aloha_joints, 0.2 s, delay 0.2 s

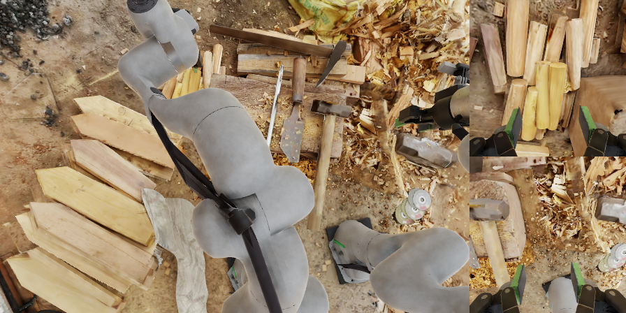R joints 18 -39 -28 -143 -17 107 25, 355 -287 330, 0 1 -100, -41 -91 -1, 61. L joints 0 40 12 -81 -17 115 36, 704 274 145, -3 -15 -99, -30 -94 15, 76. Camera 328 275 1031, 7 -11 -99, -23 -97 9
[0.003, 0.693, 0.209, -1.406, -0.291, 1.999, 0.627, 0.87, 0.309, -0.677, -0.487, -2.503, -0.298, 1.864, 0.441, 0.69]

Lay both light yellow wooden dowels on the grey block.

[0.025, 0.746, 0.189, -1.364, -0.306, 1.990, 0.652, 0.86, 0.309, -0.683, -0.485, -2.506, -0.305, 1.859, 0.443, 0.69]
